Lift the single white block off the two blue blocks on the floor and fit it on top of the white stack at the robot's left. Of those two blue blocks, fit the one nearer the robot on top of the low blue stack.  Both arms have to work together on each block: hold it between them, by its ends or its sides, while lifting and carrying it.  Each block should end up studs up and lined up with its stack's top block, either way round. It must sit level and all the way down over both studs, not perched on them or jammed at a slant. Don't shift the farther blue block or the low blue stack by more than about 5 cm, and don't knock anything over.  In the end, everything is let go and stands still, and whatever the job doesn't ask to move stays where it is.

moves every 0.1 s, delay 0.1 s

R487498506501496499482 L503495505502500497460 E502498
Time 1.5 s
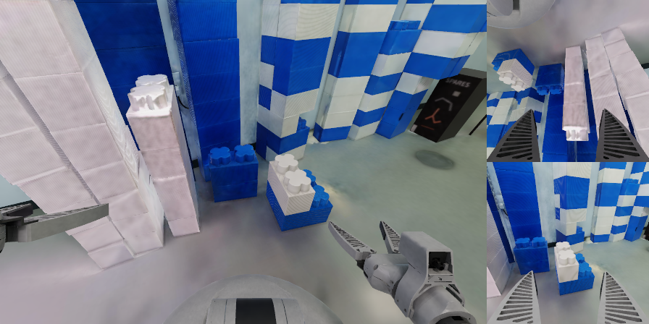C539 R569613323501538593600499499119e549562162 L423571301501562579400502501119e410550167 E500539

R475496512502491497481 L507491510503500494460
R467495516502488497490 L508487513504500493460
R467495517503488497500 L508487513505500493460
R457492520504485495500 L510482518506499489460
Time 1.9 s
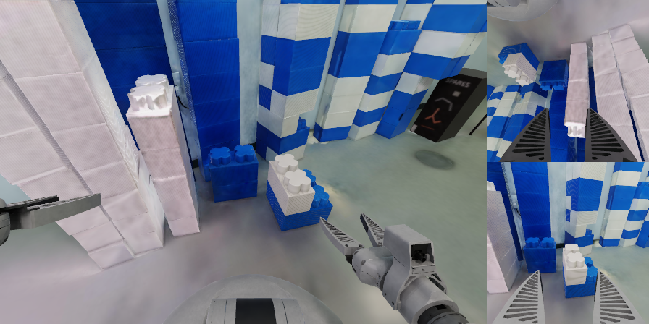C539 R559612327492536593599496510099e554567164 L426568304506559581400509501056e408550168 E500539

R447492523504481492500 L512477523507499485460e494501504
R437490527504477489500 L513471530508498480473
R431488529505474486500 L515468533508498476490
R435485532506473482500 L512466539506497471500
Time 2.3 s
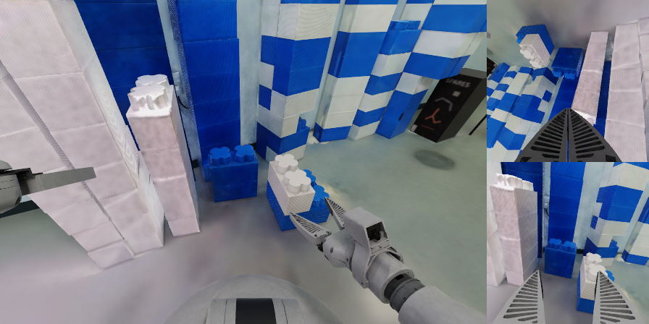C539 R537611335470535589592484537099e568582175 L431559314517548586405532501000e405551171 E500539

R441484533506473478500 L510465544505496467500
R457480536507478476500 L506475547501495465500
R472475538508482476500 L505484548498495464500
R486470540508487476500 L504499552493495465500
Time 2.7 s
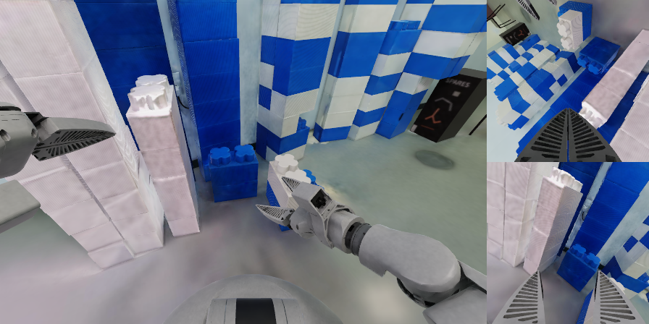C539 R515607345452542577566460563099e588599210 L435548331531533589430572498000e395549180 E500539

R496466542509491476500 L505511554490495466500
R506461545511495477500 L509528555486495468500
R510459546512497478500 L512539555483495470500
R514463544512498479500 L517549550482494476500
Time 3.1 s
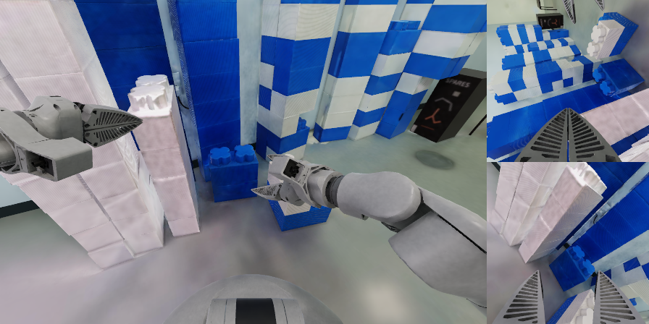C539 R510599358455550574540438567099e601596252 L438556352540530587473594480000e383545197 E500539

R516465543512499480500 L520553545482494480500
R516477538510500481500e500478539 L523558537482494484500
R515485534508500483500e499479532 L523560534483494488500
R514494532506499484500 L525562527484494492500
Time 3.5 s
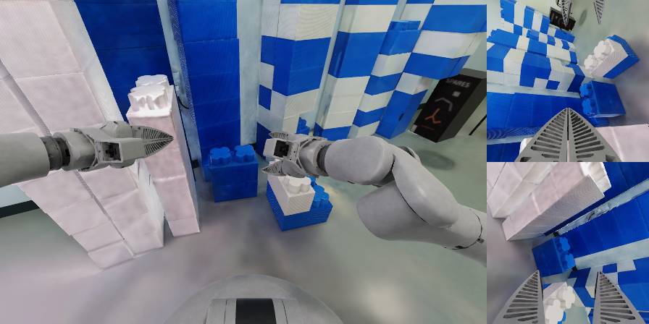C539 R516592372467551579519421559099e605584273 L447580369543540581503589454000e376539221 E500539

R517498532506499483500 L525563522484493495500
R518508530505498483500 L525565516485493498500e508488563
R519513529504497484500e503497499 L524566513486494500500e506511562
R519529524501495485500e504505489 L524560516489492502500e506566553
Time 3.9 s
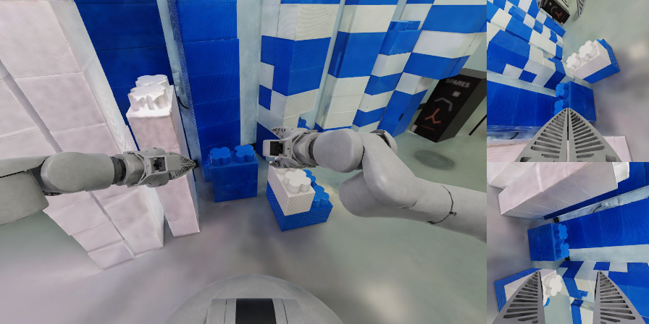C539 R522594383477552582499416554099e607578279 L456608373540555573514575436000e376534243 E500539

R517548517497494486500 L528567519489489504500e515592559
R515565508495492490500 L539576516489489507500e526603568
R513573502493491493500 L557576513490491509500e541603578
R511579490491492498500 L565565511495493512500e550590581
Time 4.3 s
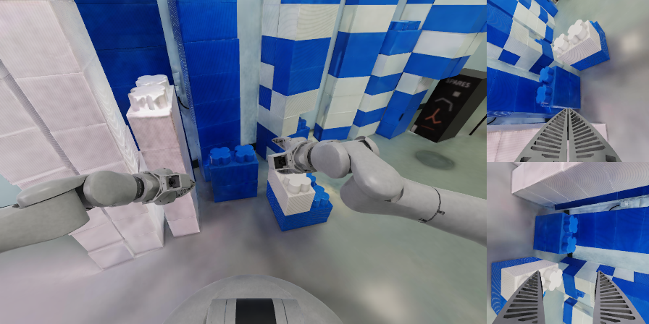C539 R527613390478558578480419555099e610579273 L452632373528566570518568428000e379551252 E500539

R508576483490493503500 L564551509499495514500e557574577
R507571474490496508500 L553532510504497515500e555555565
R507566470490498512500e508508465 L540517510507498514500e551540550
R507554471491501513500e506507467 L524502511509499510500e536524531
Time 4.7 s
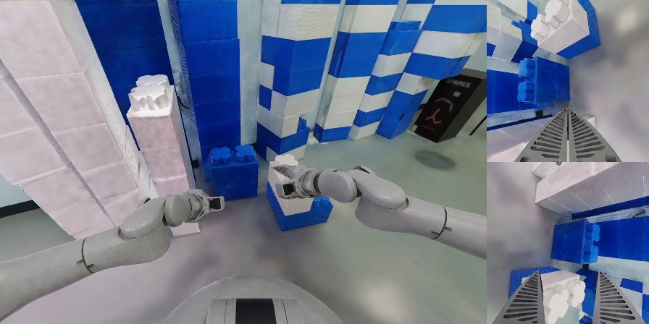C538 R530639385467565569481424562099e615580263 L467653372511572569509568427000e392574270 E500539

R507548470491503513500 L512498508508499508500
R507532478494504512500 L507498505506500507500
R509523484496505510500 L507496506505500505500
R505514490497503505500 L503496505503500502500e508510498
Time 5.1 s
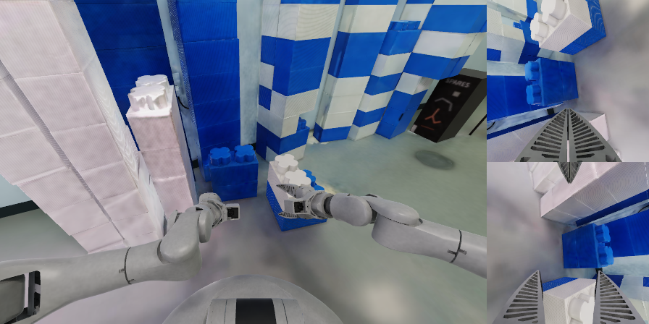C539 R532654376458564565497428569099e617582253 L473654374503566575501575434000e403580279 E500539

R502507494 L501498502e503508494
L502506496
L502505497
L502502498
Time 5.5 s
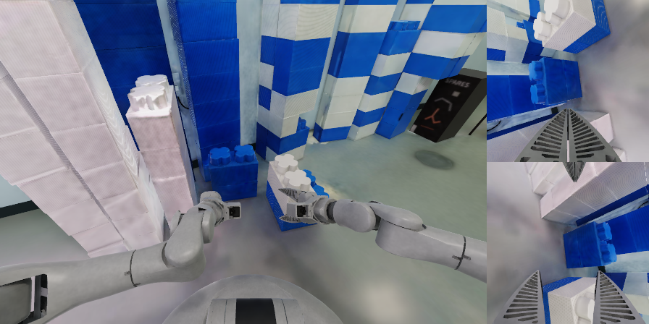C539 R533656374458564564500429570099e618582251 L473653376502564577500577436000e404582278 E500539

L502502498
L502502498
L502502498
L502502498
L501502498
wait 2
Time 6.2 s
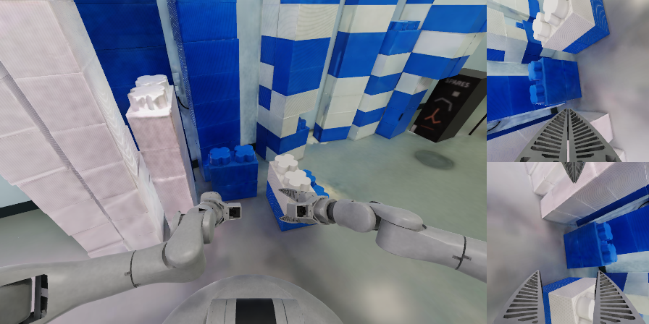C539 R533656374458564564500429571099e618582251 L473653375502564577500577436000e404582278 E500539

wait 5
B503496501
B506492502
B509488502
B512484502
B513482502
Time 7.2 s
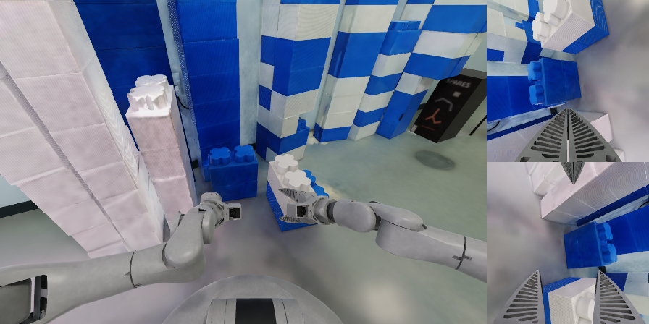C539 R533656374458564564500429571099e618582251 L473653375503564577500577436000e404582278 E500539

B514482502
B514482502
B514482502
B515482503
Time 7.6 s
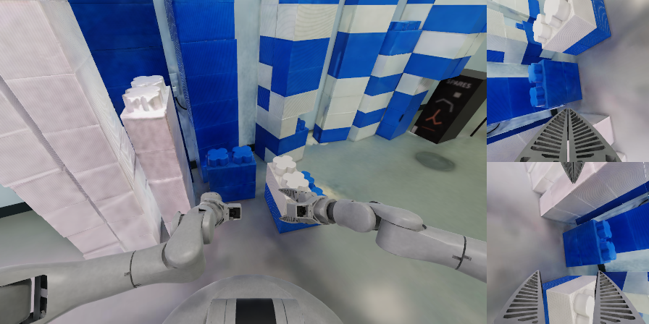C539 R533656374458564564500429571099e618582251 L473653375503564577500577436000e404582278 E500539

B515482503
B515482502
B515482502
B514482502
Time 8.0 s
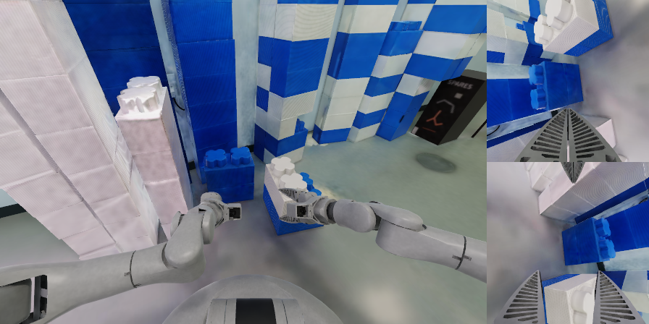C539 R533656374458564564500429571099e618582251 L473653375503564577500577436000e404582278 E500539

B514481502
B514481502
B514481503
B515482503
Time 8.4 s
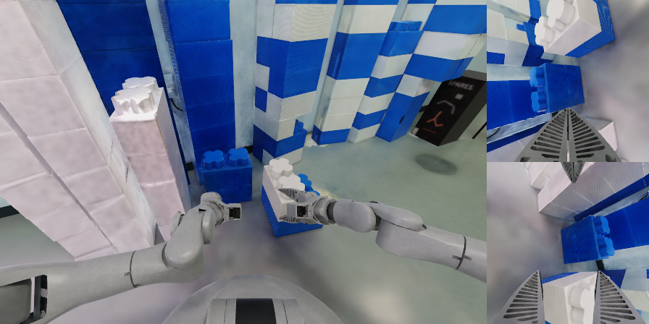C539 R533656374458564564500429571099e618582251 L473653375503564577500577436000e404582278 E500539

B515482502
B515482502
B514482502
B514482503
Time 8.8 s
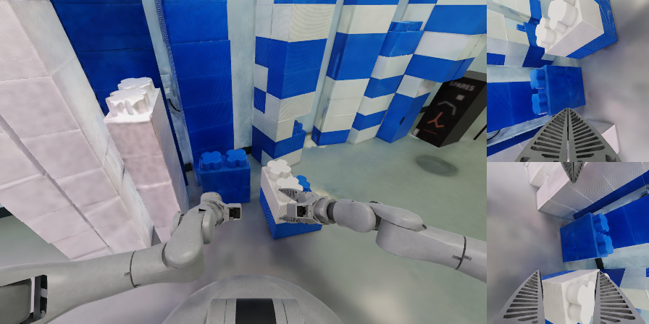C539 R533656374458564564500429571099e618582251 L473653375503564577500577436000e404582278 E500539

B514482503
B514482502
B514482502
B515481502
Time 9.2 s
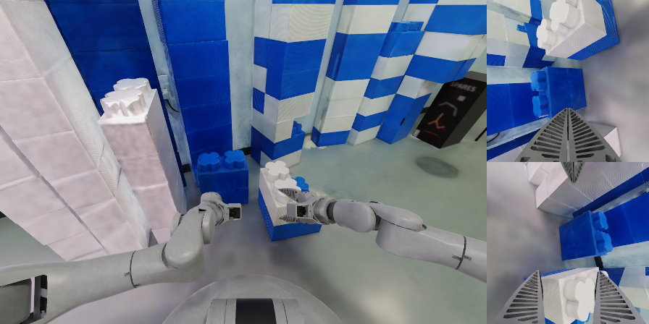C539 R533656374458564564500429571099e618582251 L473653375503564577500577436000e404582278 E500539

B515481502
B515481503
B515481503
B514482503
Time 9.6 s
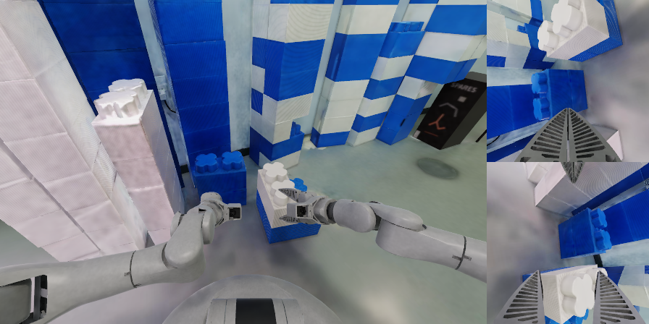C539 R533656374458564564500429571099e618582251 L473653375503564577500577436000e404582278 E500539

B514482502
B514482502
B514482502
B514482502
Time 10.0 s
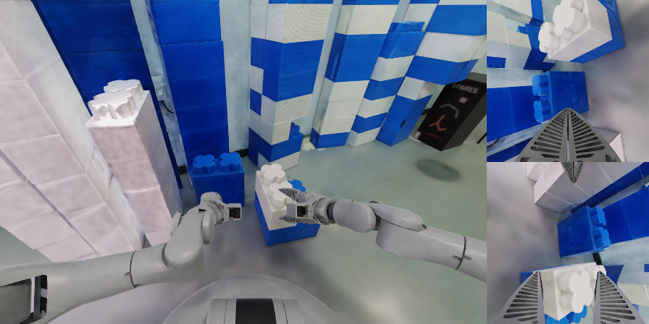C539 R533656374458564564500429571099e618582251 L473653375503564577500577436000e404582278 E500539

B515482502
B515482502
B515482503
B515481503
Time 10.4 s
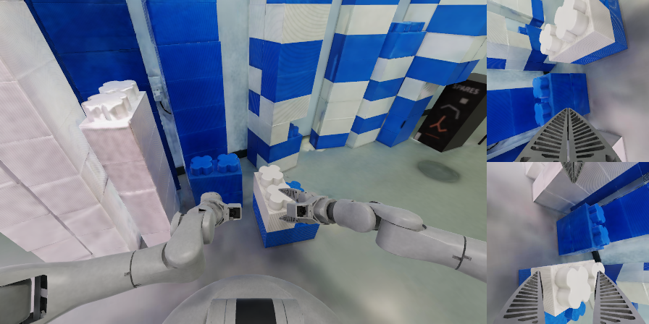C539 R533656374458564564500429571099e618582251 L473653375503564577500577436000e404582278 E500539

B514481502
B514481502
B514482502
B514482503
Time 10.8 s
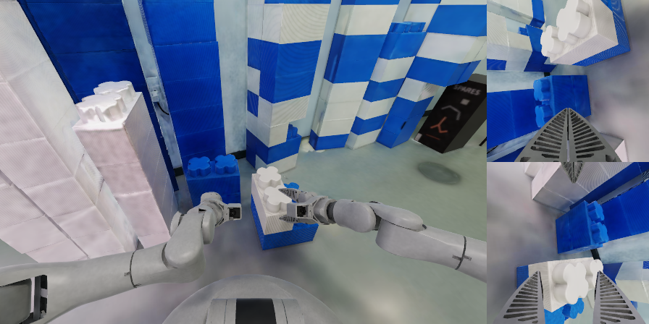C539 R533656374458564564500429571099e618582251 L473653375503564577500577436000e404582278 E500539

B514482503
B514482503
B515482502
B515482502
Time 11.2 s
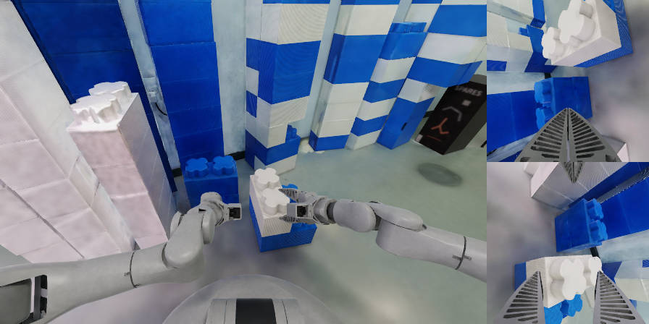C539 R533656374458564564500429571099e618582251 L473653375503564577500577436000e404582278 E500539

B515482502
B515481502
B514481502
B514481503
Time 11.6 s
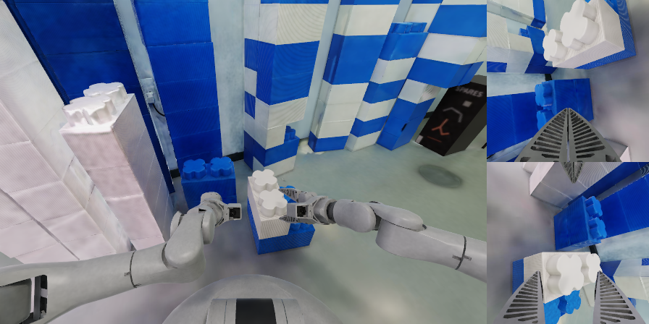C539 R533656374458564564500429571099e618582251 L473653375503564577500577436000e404582278 E500539

B514481503
B514482502
B514482502
B514482502
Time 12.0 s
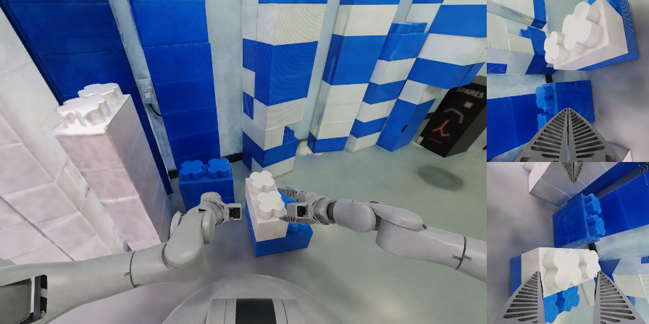C539 R533656374458564564500429571099e618582251 L473653375503564577500577436000e404582278 E500539

B514482503
B515482503
B515482503
B515482502
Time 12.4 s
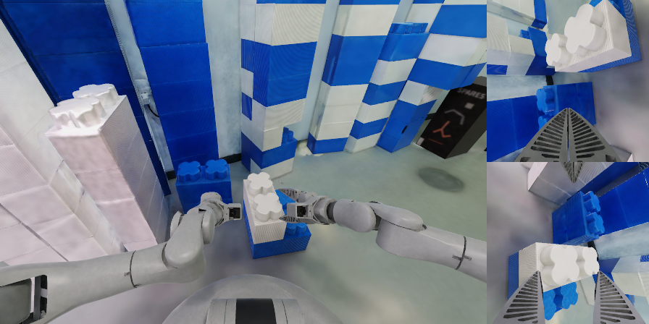C539 R533656374458564564500429571099e618582251 L473653375503564577500577436000e404582278 E500539

B514481502
B514481502
B514481502
B514481502
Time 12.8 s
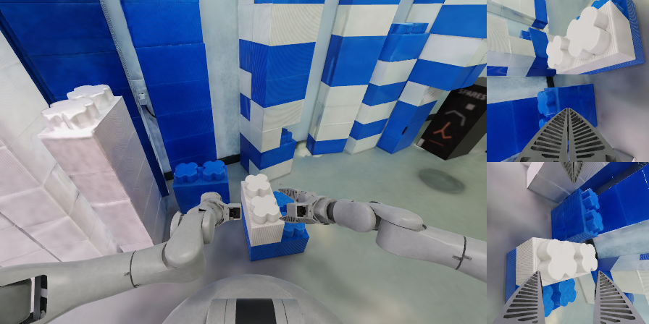C539 R533656374458564564500429571099e618582251 L473653375503564577500577436000e404582278 E500539

B515482502
B515482503
B515482503
B514482502
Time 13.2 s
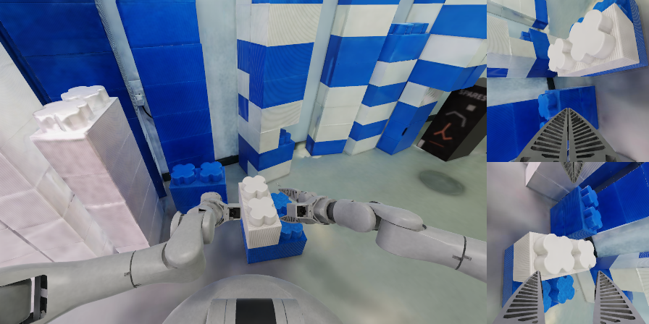C539 R533656374458564564500429571099e618582251 L473653375503564577500577436000e404582278 E500539

B514482502
B514482502
B514482502
B514481503
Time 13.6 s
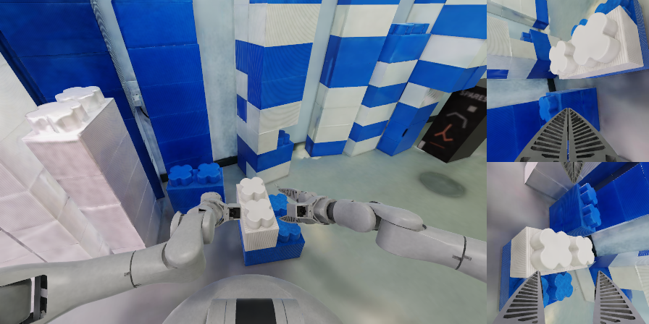C539 R533656374458564564500429571099e618582251 L473653375503564577500577436000e404582278 E500539

B514481503
B514481503
B515481502
B515482502
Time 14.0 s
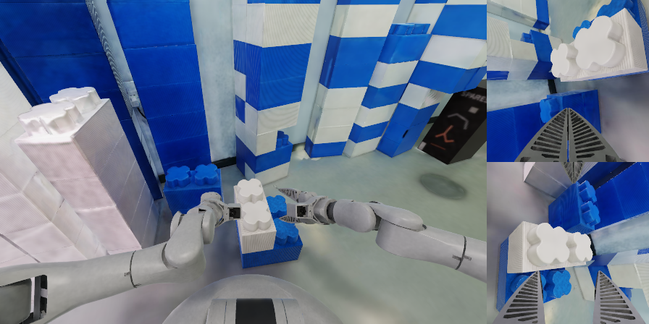C539 R533656374458564564500429571099e618582251 L473653375503564577500577436000e404582278 E500539

B515482502
B514482502
B514482502
B511486502
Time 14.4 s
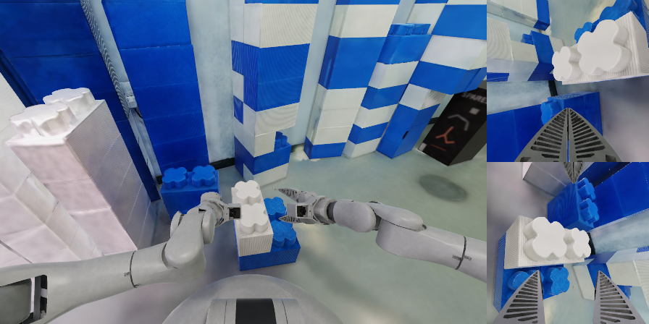C539 R533656374458564564500429571099e617582251 L473653375503564577500577436000e404582278 E500539

B508489501
B506493501
B504496501
hold
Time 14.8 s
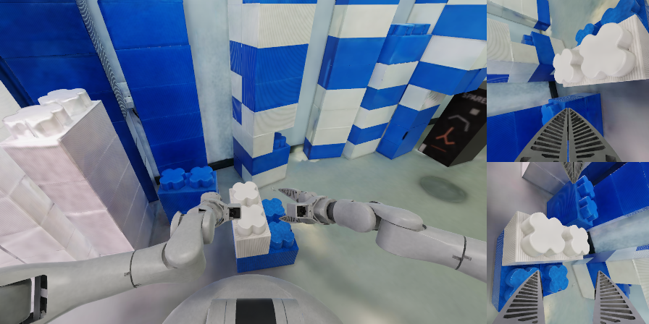C539 R533656374458564564500429571099e617582251 L473653375503564577500577436000e404582279 E500539

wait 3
Le501490512
Le500480523
L496491507e500482519
L495487511503499501500
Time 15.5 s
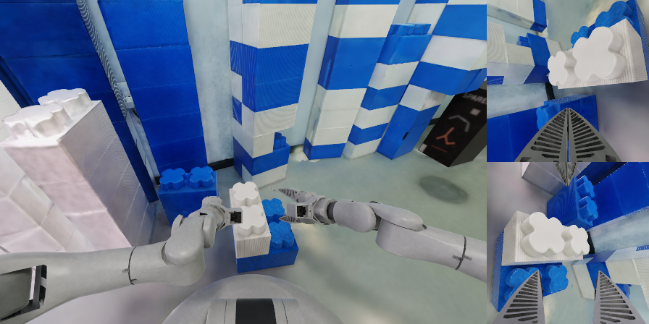C539 R533656374458564564500429571099e618582251 L474656373504566575500575434000e404578282 E500539

L497495505
L498499501
L497500501
L497500501
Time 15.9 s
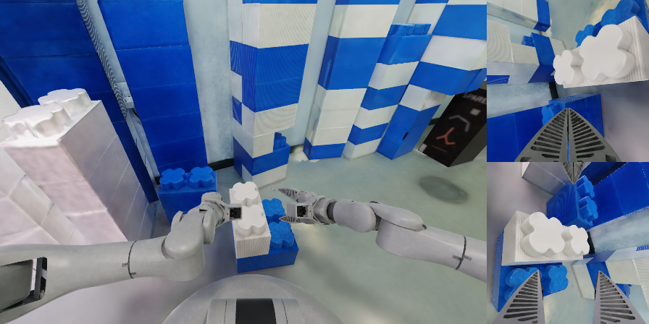C538 R533656374458564564500429571099e618582251 L474653375503564577500577436000e404576284 E500539

L498500501
L498500501
L498500501
L498500501
L498500501
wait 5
Re506489508
Re511478516
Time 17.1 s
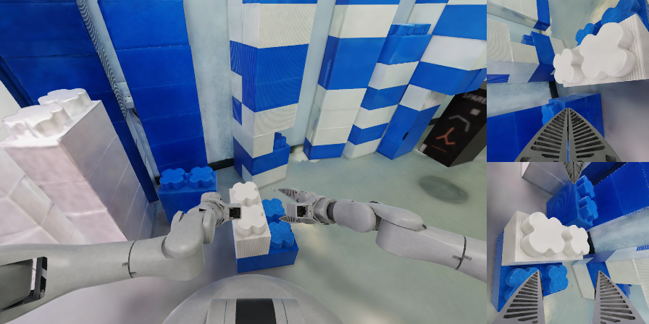C538 R533658373457565563500430571099e618581252 L473653375503564577500577436000e404576284 E500539

R504491509e512475520
R506485516504501500500
R504487514503501500500
R500496504
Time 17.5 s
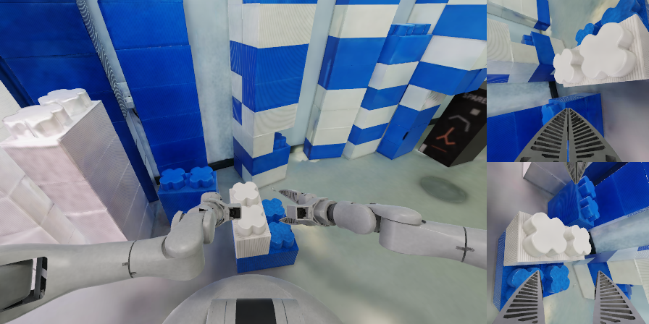C538 R533657373458564564500429571099e621574256 L473653375503564577500577436000e404576284 E500539

R500499501
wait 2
R499506503500499500500 L501507500500498500500
R498514506500497500500 L501514500
R496525510500495500500 L504528497500496500500
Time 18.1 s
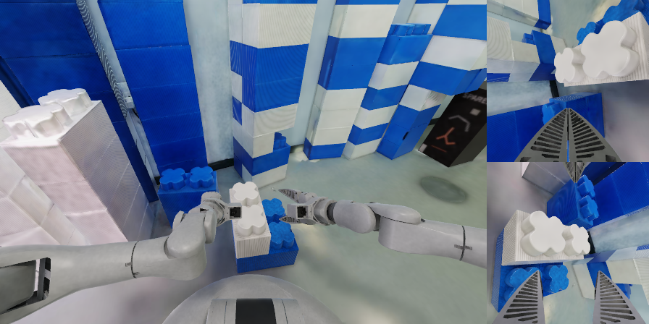C538 R533659374457564564500429571099e620575257 L473654376501564577501577436000e406578284 E500539

R495531513501494500500 L506536498500495500500
R493540515501493500500 L509546497499494499500
R492545518501493500500 L509552497499494499500
R491546517501494500500 L511556495498495500500e534536475
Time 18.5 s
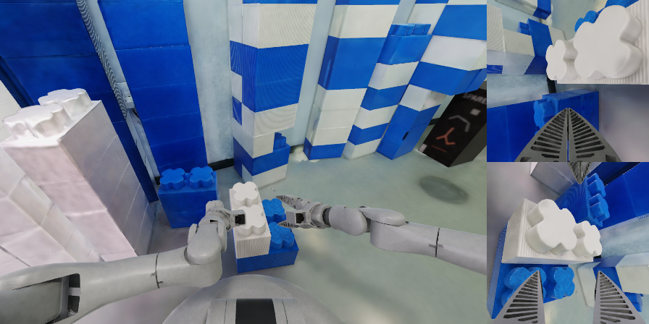C538 R533673379452565560494430571099e614582261 L473668378494563578506578437000e414588280 E500539

R490546514501495500500 L511557495498497500500e534532475
R490545510501497501500 L513558493
R489543508 L512554496
R488537504 L511543499
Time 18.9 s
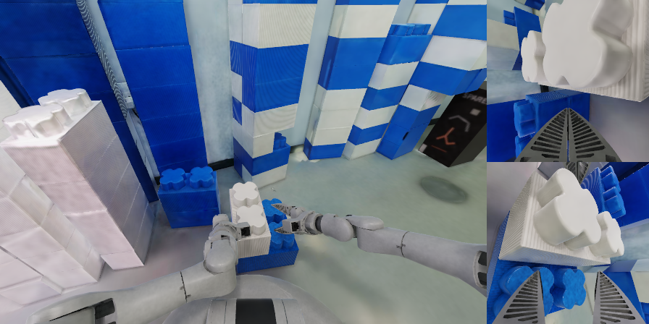C538 R531693383450564558491429570099e602591267 L475688378490563577509577437000e426598273 E500539

R487531503 L512536500
R485517502 L515521500
R482505500 L517510500
R484499500 L517502501
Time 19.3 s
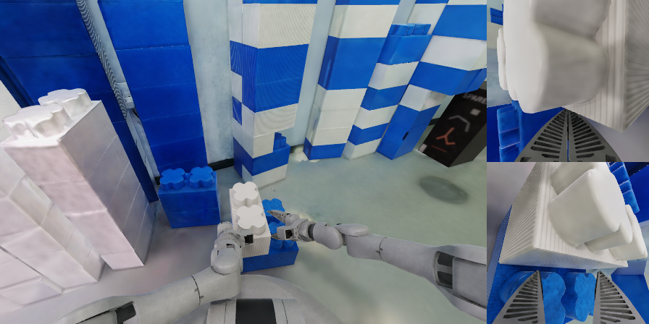C538 R527703384449564558491429570099e591596271 L479700379490564576509577436000e434601272 E500539

R487500499 L516500502
R489501498 L514499502
R489501496 L513499502
R490501495 L512499501
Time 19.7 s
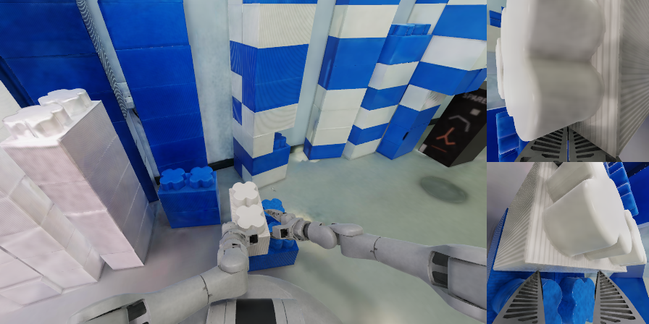C538 R523703385450564559491429570099e590596271 L482700379490564576509577436000e438601273 E500539

R490501494 L511499500
R490501494 L511500500
R490501494 L510500500
R490501494 L511499499
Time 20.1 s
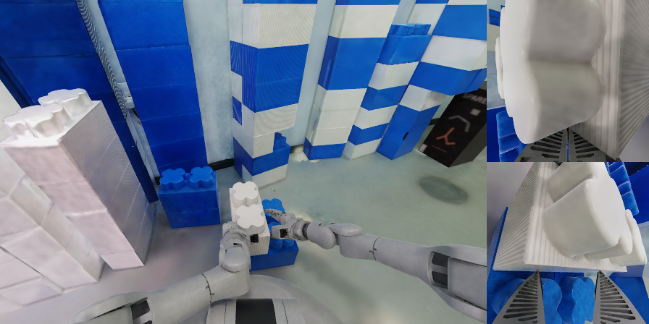C538 R523703385451564559491429570099e590596271 L482700380489564576509577437000e439601274 E500539

R490501494 L511499499
R490501494 L511499500
R490501494 L510500499
R490500494 L510500499
R490500494 L510500499
R490500494 L510500499
R490500494 L510499499
R490500494 L510500499
R490494494 L510493499
R490487494 L510486499
R491479495 L510478501
R491474496 L510473503
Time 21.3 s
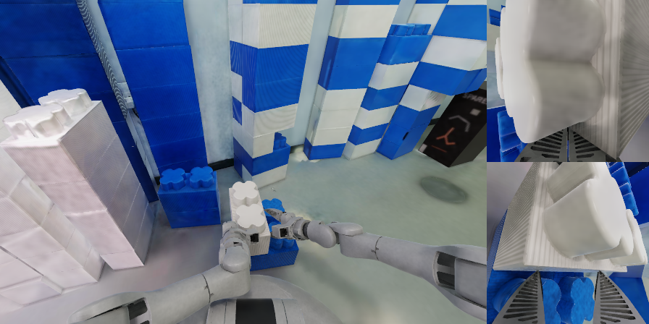C538 R523700385451564559490429570099e592595270 L482697379489565575509576436000e437600274 E500539

R491473496 L509472503
R490473496 L509472503
R490473495 L509471502e494499500
R490472496 L509471503e495499499
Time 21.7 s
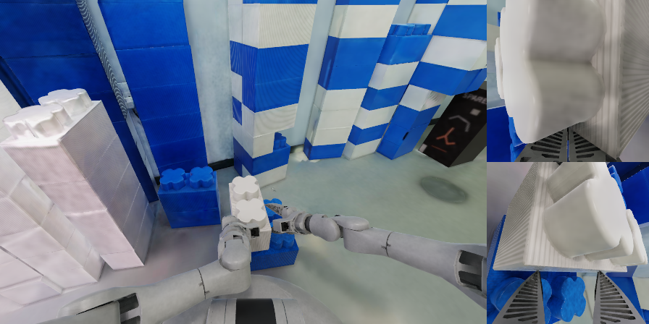C538 R524691385451564559490429570099e599592269 L482688379489565575509576436000e433599276 E500539

R490472496 L510472502
R490471497 L509470503
R490465501500499501500 L508464509502502499500
R489462504500500501500 L508461513502503499500
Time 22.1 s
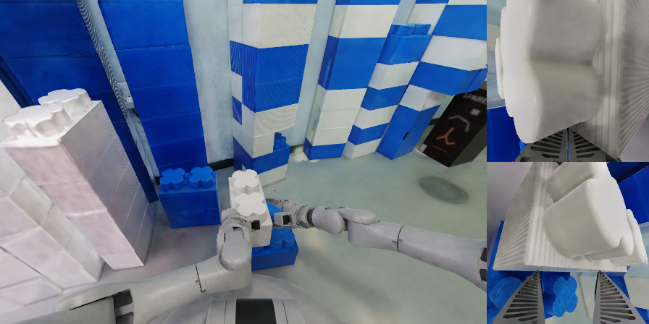C538 R524681385451565559490429570099e605588268 L483678379489565575509576436000e430597278 E500539

R489459508500501502500 L508457519502505499500e487488512
R489458510500502502500 L507456522501506499500e486487511
R489458510500502502500 L508458521501506499500
R489458511500502502500 L508457522501506499500
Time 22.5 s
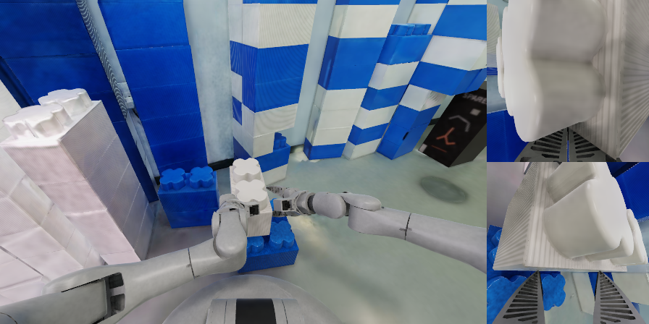C538 R524667389454565560493430571099e608584269 L482664385492565575508576435000e426592283 E500539

R488456512501502502500 L508455523502507500500
R488455512501502502500 L507455523502507500500e488485510
R488456511501501502500 L507456522502507500500e490488507
R488458510500501501500 L508459519501506500500
